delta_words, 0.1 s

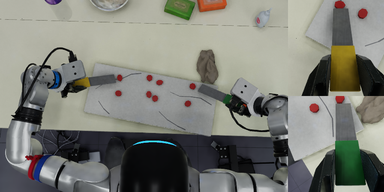R 266 831 153, -47 84 28, 56 4 82, 31. L -190 830 211, 52 84 14, 29 -1 -96, 31. Camera 921, 0 98 20, 100 0 0

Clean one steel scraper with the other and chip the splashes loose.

R right 19 down 2 away 1 tipaway 3 cw 5 tipleft 1 close 31 L left 21 down 1 away 4 tipaway 2 ccw 7 tipright 2 close 31
